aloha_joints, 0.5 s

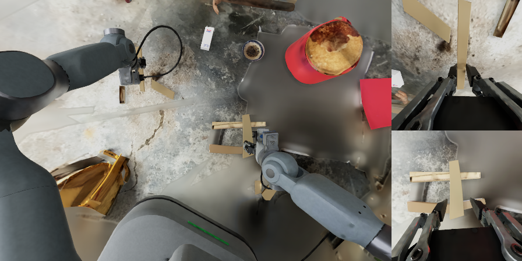R joints -1 67 -86 84 109 -22 38, 409 -23 78, 23 14 -96, 52 -85 0, 57. L joints -10 -38 106 -56 29 -22 17, 458 538 87, 15 10 -98, -56 83 0, 20. Camera 295 184 1011, 5 2 -100, 47 -88 0
[-0.179, -0.662, 1.848, -0.976, 0.511, -0.385, 0.293, 0.19, -0.020, 1.173, -1.508, 1.462, 1.895, -0.382, 0.666, 0.56]

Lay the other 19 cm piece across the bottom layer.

[-0.179, -0.661, 1.849, -0.975, 0.511, -0.387, 0.293, 0.00, -0.037, 1.088, -1.501, 1.516, 1.988, -0.316, 0.705, 0.57]
